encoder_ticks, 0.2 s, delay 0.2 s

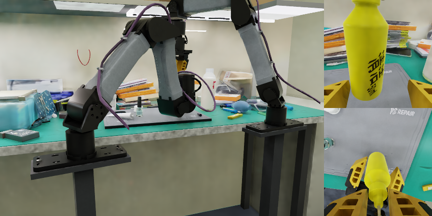R joints 32 112 111 -85 0 31, 320 -109 182, 4 3 -100, 1 -100 -3, 20. L joints -67 136 59 78 -48 1, 308 -112 87, 94 -33 2, -33 -94 0, 65. Camera -582 382 238, 89 -42 -19, -43 -90 -1
2413,3325,3306,1076,2042,2401,20,1282,3593,2720,2934,1502,2058,65

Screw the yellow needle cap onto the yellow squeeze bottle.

2411,3342,3301,1065,2045,2390,9,1282,3593,2720,2934,1502,2058,65
